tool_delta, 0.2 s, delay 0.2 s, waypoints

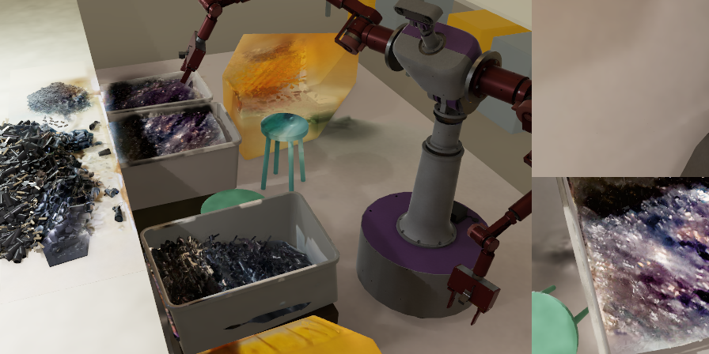R -332 936 2105, -48 88 1, -11 -7 99, 92. L 705 1543 1388, -19 97 -14, -63 -1 77, 92. Base. Camera 1077, 0 56 83, 100 0 0

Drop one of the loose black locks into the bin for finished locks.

R501501499500500500500 L501500500 B519493516
